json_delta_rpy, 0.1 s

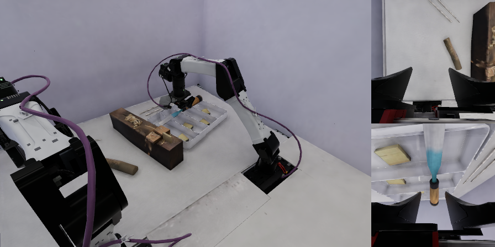R 481 -250 86, 12 -11 -99, 97 20 10, 62. L 328 342 216, 66 -5 -75, 10 -98 15, 93. Camera -251 274 633, 65 -47 -60, -59 -81 0

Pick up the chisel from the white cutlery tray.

{"right": {"position": {"x": -1.6, "y": -1.1, "z": -7.9}, "rotation": {"roll": 0.0, "pitch": 0.7, "yaw": -0.1}}}
